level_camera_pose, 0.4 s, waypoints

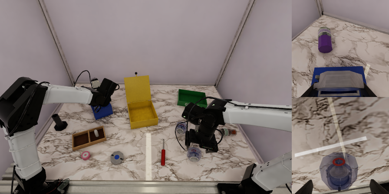R 243 569 318, 1 100 -1, 97 -1 -25, 81. L -266 520 611, -42 51 75, 87 0 49, 58. Camera 643, 1 65 76, 100 -2 0
R561642330501600499597499475081 L434630403458551575587500549058

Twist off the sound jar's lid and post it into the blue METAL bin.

R560639330499600500597501475081 L434630403458551575587500549016
